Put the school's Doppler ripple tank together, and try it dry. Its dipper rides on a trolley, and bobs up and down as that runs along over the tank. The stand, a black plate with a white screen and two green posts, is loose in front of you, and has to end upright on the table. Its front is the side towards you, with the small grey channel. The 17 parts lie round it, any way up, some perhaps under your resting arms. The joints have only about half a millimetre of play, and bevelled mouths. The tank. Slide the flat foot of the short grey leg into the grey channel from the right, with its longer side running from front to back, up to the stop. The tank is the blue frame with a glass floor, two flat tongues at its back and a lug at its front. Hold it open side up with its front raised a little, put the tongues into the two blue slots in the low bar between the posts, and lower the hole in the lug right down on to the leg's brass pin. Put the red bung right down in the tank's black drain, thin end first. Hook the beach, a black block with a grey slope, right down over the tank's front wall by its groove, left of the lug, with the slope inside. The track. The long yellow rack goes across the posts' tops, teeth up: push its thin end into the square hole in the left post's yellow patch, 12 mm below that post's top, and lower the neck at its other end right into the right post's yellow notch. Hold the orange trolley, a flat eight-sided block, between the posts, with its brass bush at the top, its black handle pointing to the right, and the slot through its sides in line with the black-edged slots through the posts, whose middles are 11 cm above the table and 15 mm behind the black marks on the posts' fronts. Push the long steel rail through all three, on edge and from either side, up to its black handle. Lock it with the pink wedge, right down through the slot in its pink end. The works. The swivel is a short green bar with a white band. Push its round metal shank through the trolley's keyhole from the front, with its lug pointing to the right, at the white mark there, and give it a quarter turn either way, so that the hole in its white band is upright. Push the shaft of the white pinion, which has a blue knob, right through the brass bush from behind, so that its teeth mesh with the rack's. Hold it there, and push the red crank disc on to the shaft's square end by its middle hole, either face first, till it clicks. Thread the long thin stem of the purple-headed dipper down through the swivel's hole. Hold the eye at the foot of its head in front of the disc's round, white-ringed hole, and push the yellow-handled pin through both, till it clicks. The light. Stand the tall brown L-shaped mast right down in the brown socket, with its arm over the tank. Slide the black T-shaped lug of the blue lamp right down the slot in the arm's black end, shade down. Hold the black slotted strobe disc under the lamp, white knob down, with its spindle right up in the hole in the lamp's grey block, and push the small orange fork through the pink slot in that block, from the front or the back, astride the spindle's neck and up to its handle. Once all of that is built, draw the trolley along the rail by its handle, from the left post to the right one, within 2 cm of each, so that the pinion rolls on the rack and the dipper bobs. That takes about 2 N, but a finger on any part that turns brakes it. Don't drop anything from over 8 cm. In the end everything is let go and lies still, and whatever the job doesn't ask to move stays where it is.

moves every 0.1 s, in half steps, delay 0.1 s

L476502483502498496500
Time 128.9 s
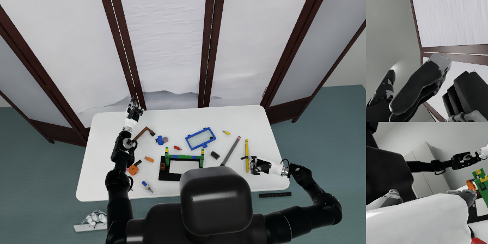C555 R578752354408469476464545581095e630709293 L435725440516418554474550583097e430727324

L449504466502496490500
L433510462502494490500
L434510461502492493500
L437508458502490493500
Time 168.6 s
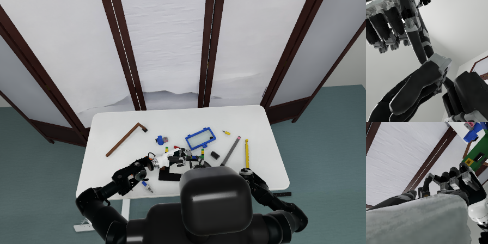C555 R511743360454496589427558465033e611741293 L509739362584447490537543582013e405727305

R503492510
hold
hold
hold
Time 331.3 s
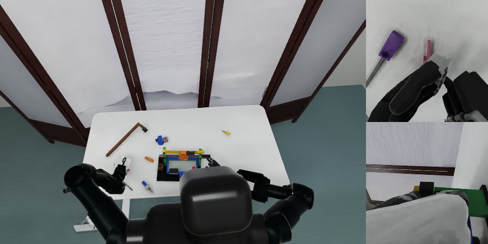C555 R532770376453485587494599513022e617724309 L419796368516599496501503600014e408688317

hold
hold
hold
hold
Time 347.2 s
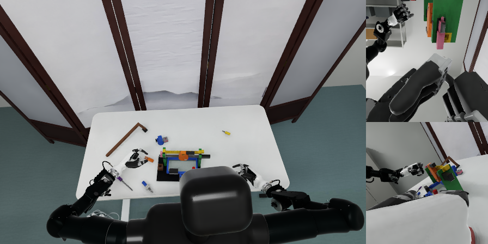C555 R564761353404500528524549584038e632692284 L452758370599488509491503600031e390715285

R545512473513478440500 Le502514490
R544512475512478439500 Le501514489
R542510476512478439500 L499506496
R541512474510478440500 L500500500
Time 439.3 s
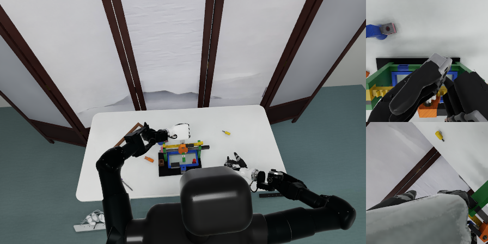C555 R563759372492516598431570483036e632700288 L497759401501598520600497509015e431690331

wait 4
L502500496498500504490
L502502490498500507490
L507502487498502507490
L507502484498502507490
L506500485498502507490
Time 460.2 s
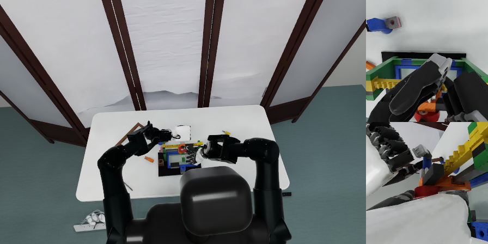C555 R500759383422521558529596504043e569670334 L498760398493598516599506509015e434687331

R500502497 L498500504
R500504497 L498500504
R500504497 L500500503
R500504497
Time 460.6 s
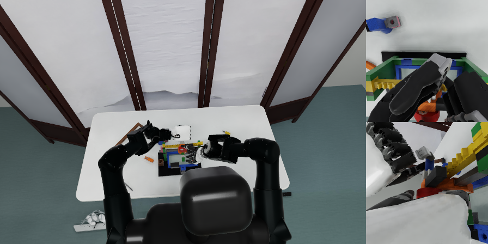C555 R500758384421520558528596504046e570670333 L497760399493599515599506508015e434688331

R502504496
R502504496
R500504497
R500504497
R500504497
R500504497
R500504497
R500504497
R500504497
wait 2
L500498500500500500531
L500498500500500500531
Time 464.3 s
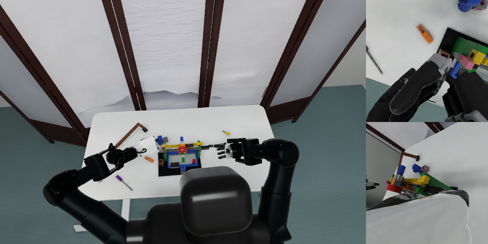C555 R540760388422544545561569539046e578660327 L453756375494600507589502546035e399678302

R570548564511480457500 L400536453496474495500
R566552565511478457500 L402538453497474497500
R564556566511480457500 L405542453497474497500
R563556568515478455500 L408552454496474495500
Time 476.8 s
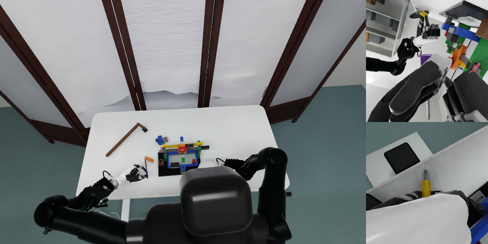C555 R521791351464583457415489551013e587694337 L453769352599504511488535593015e390694289

L511502501481486474490e499524498
R496498501 L508510494479486474490
Re534516488 L510506497480486472490
Re540520486 L513502500482486471490
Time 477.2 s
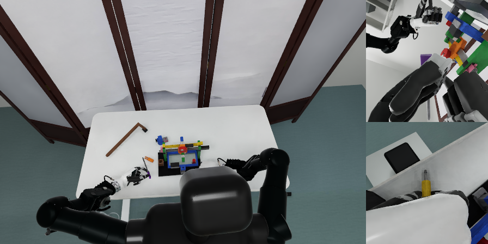C555 R520790351463583457415489551013e590695336 L455769352596486522488551585015e390698289

R513506503 L514502499480488470490
L514502499480488470490
L516504500482488471490
Re527516489 L517504499482490471490
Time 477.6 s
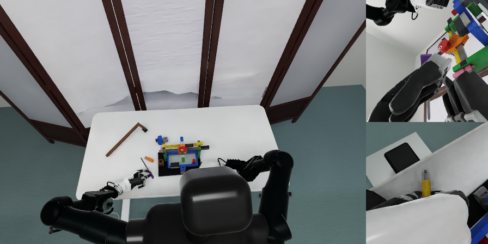C555 R521791351463582457415489552013e593697335 L458769352588469535493564576015e390702291

Re528518487 L517502499482490471490e501528494
R510506500 L517502499482488471490e501530492
L514508491479488471490
L516504495480490470490
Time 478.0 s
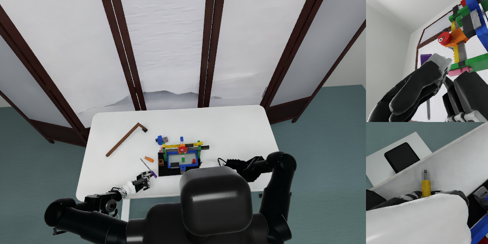C555 R522791351463583457416490552013e596699333 L461769352577456547502575567015e391707291

L517502499482490468490
Re518514490 L517502499483490470490
Re520516489 L519502498483490470490
R507506499 L519502498482488468490e505536491
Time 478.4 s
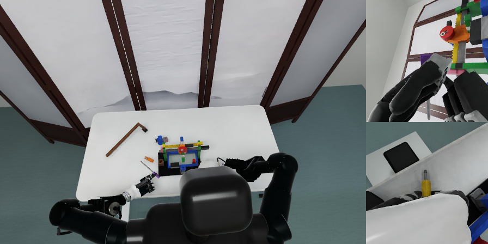C555 R521791351463583457415489552013e598700333 L464769351561447559515581557015e392713291

L519502498482488468490e507538487
L518506493482490468490
L519502495483490467490
L519502498483490467490
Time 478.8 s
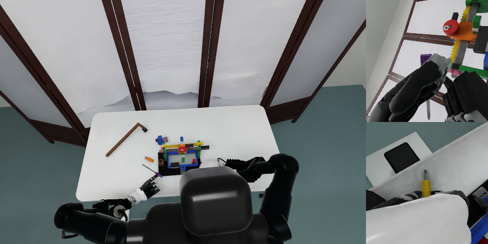C555 R521791351463583457415489552013e599700332 L467769351543443570530582549015e393719290

L519502498485490469490
Re512510493 L517502499485490469490
Re512510493 L517502499483490467490
R504504499 L519502498483490467490e514536486
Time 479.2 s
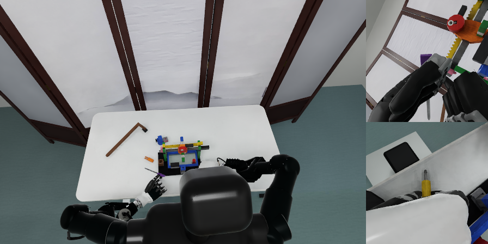C555 R521791351463583457415489552013e600701332 L470770351523444580545579542015e396726290

L519502498485488469490e515536483
R498498501 L518506493482488468490
R498498501 L519502495483490467490
L519500495486490467490
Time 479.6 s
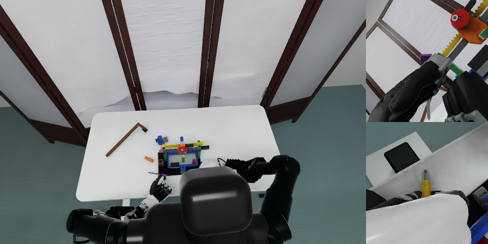C555 R521791351463583457415489552013e600702331 L473770351503451587559572538015e399732288

L517500496487490472490
L515500496488492476490
L512498498493494482490e510520481
Re508508494 L507498499496496488490e508516478
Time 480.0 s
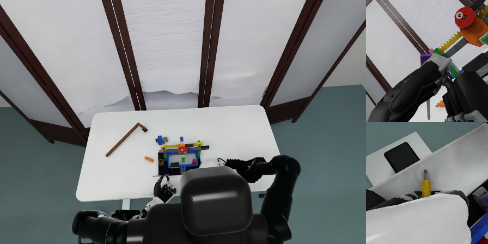C555 R521791351463583457415489552013e601702331 L475770350488460591569563537015e402737287

Re508508494 L505506496496498495490
R503502497
hold
R497498500
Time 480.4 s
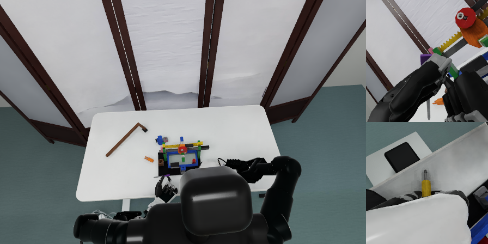C555 R522791351463583457415490552013e601703330 L476771349486462591571561536015e403739284

hold
hold
hold
hold
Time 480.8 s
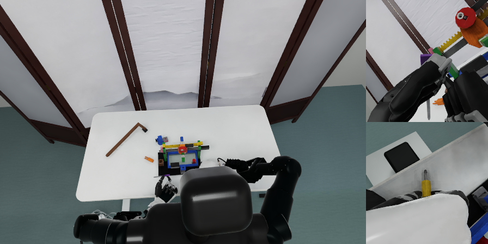C555 R521791351463583457415489552013e601703330 L476771350486462591571561537015e403739284

R500504500
R500510500
R500510500
R496510498
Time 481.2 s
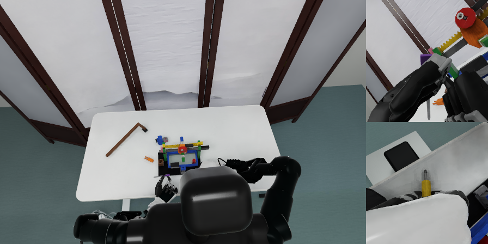C555 R522792351463583458416489553013e601704330 L476771350486462591571561537014e403739284

R496512498
R496510498501498502491
R499506498
hold
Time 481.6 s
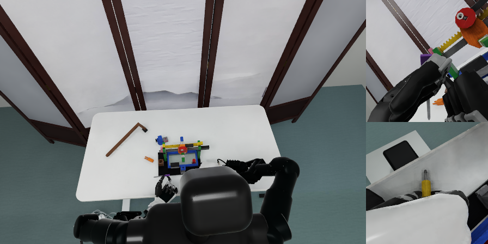C555 R522794351463583458415489552013e601705330 L476771350486462591571561537014e403739284

hold
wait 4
R499500498500500500517
R499500498500500500517
R500500500500500500508
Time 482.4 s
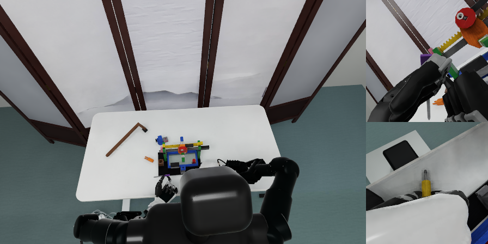C555 R521794351463583458415488552016e601705330 L476771350486462591571561537014e403739284

hold
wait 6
R509470514
R520440528498500501500
R502434534496506514500
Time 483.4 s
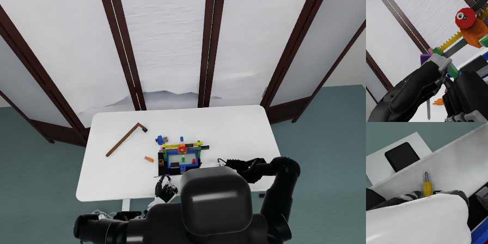C555 R522791352463582456415489551019e602704330 L476771350486462591571561537014e403739284

R482444525493512523500
R467462507489516527500
R456468500487516529500
R450472492486514530500
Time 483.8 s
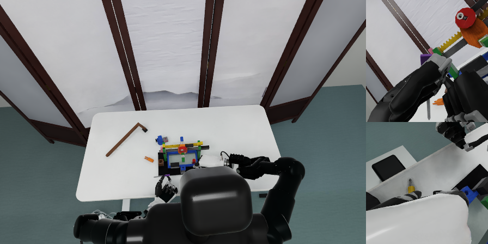C555 R517779356446572456423478560019e604704329 L476771350486462591571561537014e403739284

R446472490487514531500e503550487
R444474489486514530500e500556484
R447480486483514530500
R444476489484514531500
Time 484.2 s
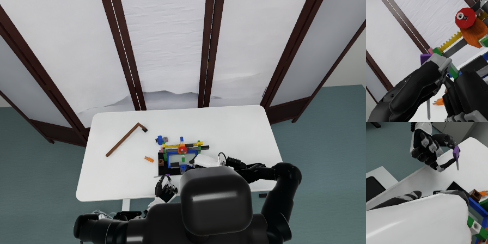C555 R506772355427553457436468570019e604713326 L476771350486462591571561537014e403739284

R443476487486514530500
R444478489487514529500e484566477
R451482488487510526500e484568471
R465498485487508519500
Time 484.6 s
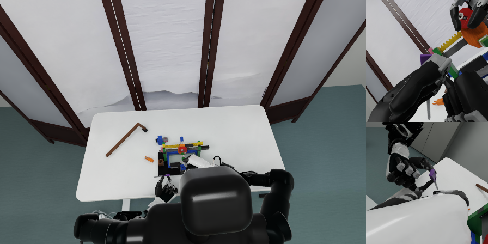C555 R494766354413532462451462578019e601723324 L476771350486462591571561537014e403739284

R470502488493506511500
R472502492497504505500
R477502493e489530483
R481500495498500504500e494532479
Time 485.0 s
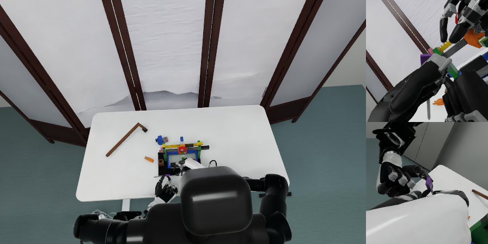C555 R488765352410524463456461581019e597730321 L476771350486462591571561537014e403739284

R488508492495502504500
R488504494
R487500497
R487500497498502501500e493520485
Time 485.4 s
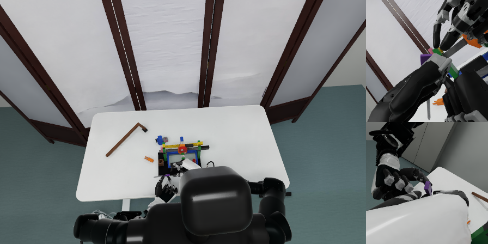C555 R485766351409522464458462582019e596735319 L476771350486462591571561537014e403739284

R487502497e495524481
R493508495
hold
hold
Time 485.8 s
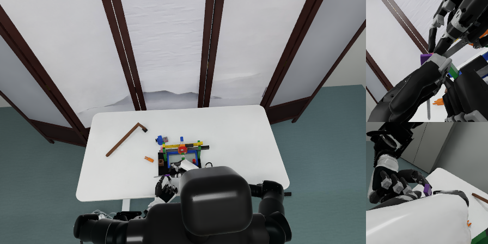C555 R483766350409521464458462582019e595737317 L476771350486462591571561537014e403739284

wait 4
R493502498
R488504494
R487502493
R491502495
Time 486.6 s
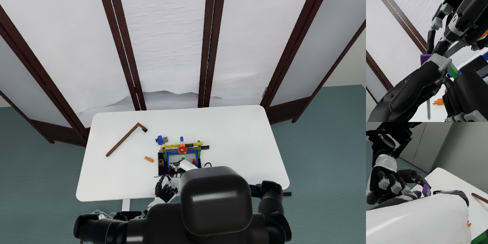C555 R482766350409521464459462583019e594738317 L476771350486462591571561537015e403739284

R491502495e495518484
R491504495e493520482
R490508490
R488504494
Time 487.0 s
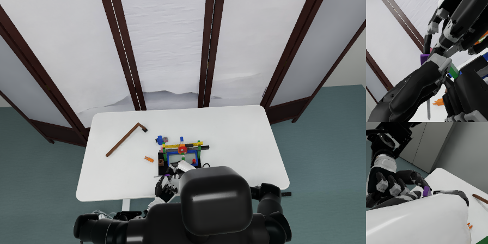C555 R480767349409522464458462583019e593741315 L476771350486461591571561537015e403739284

R493502498
hold
hold
hold
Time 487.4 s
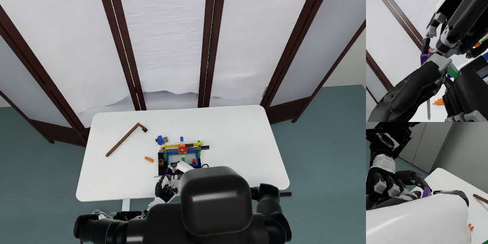C555 R479767349409521464459462583019e592741315 L476771350486461591571561537015e403739284

hold
R499500498500500500477
R500500500500500500477
hold
hold
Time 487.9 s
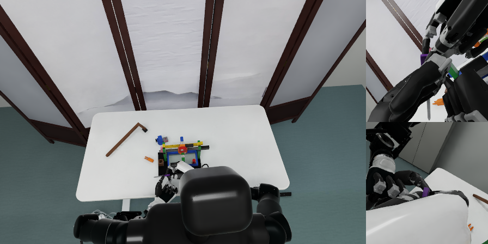C555 R479767349409521464459462583008e592741315 L476771350486462591571561537015e403739284

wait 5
L498500501500500500532
L498498501500500500532
L498498501500500500520
L500500500500500500506
hold
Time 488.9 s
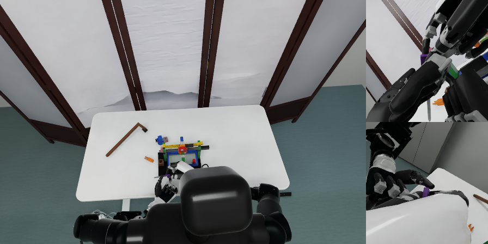C555 R479767349409521464459462583008e592741315 L476771350486462591571561536035e403739284

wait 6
R506474508496506488496
R511448517493510475496
R518430522494510471496
R520430528496512470496
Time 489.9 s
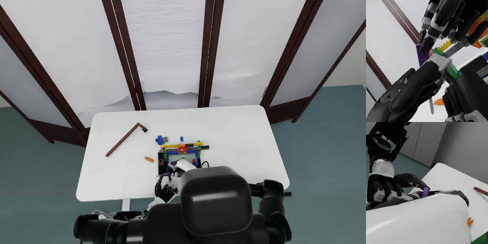C555 R480762351410531468459472587008e596735319 L476771350486462591571561536036e403739284

R522434531496512470496
R524436532494512471496
R525440537494512471496
R525440537496510470496
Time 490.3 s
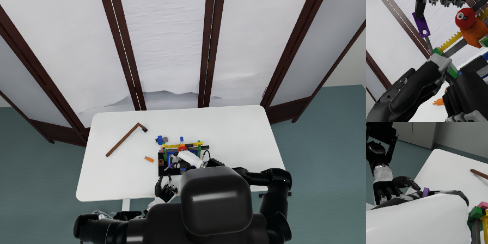C555 R485750357416548474464487592008e598720327 L476771350486462591571561536036e403739284

R524442539496510470496
R526444541496510470496
R526450548499512470496e473328524
R524436561507512477496
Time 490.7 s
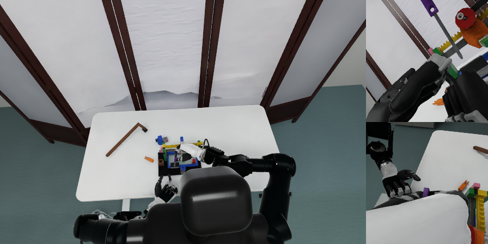C555 R491744363428564474470505595008e596700333 L476771350486462591571561536036e403739284

R512458537506506488496
R508486529504504489496
R513510525496506485496e476458499
R506504523497504487496e472458500
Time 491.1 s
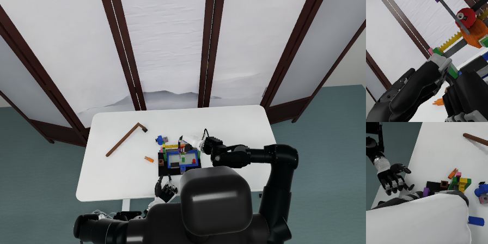C555 R495740371435572478477508597008e591683334 L476771350486462591571561536036e403739284

R501498520502502490496
R497502515
R498508510
R496508508e483474495
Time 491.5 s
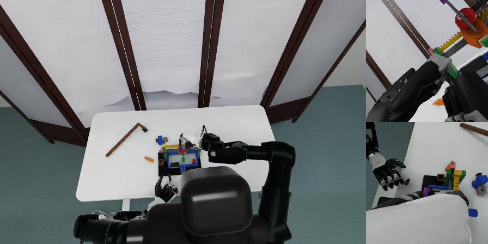C555 R496740375438576480479509597008e587678334 L476771350486462591571561536036e403739284

R498510507e481466495
R492492512
R496500511
R497504505
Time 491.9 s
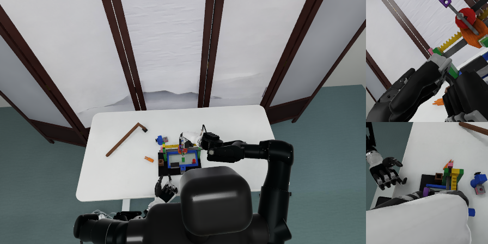C555 R496742377438576480479509597008e585675334 L476771350486462591571561536036e403739284

R497504500e486480496
Re488478494
R493488501
R497496500
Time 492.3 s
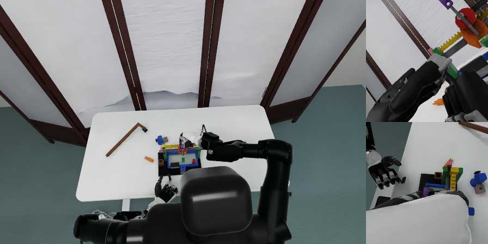C555 R496743377438576479479509597008e583673333 L476771350486462591571561536036e403739284

hold
hold
hold
R500506500500494500496
R501510502500488500496
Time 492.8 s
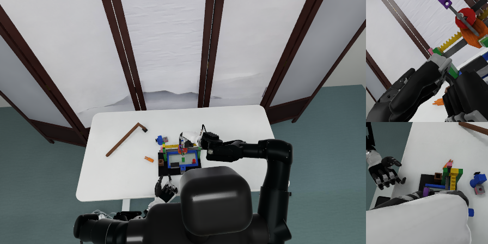C555 R495743377439576479478509597008e583673333 L476771350486462591571561536036e403739284

R505508503500492500496
R505502503e497488497
Re495486497
R496492501
